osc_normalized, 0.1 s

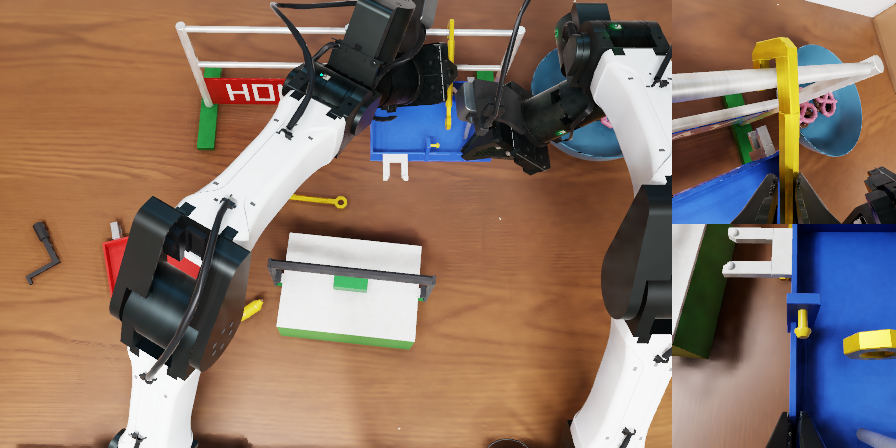R 401 -137 129, -7 67 -74, 99 -1 -11, 3. L 484 -101 189, 45 -69 -57, -30 -72 63, 7. Camera 28 32 901, 33 1 -94, 1 -100 -1

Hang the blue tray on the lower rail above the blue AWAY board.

[0.001, 0.001, -0.003, 0.000, 0.000, 0.000, 1.00, -0.002, 0.001, -0.001, 0.000, 0.000, 0.000, 1.00]
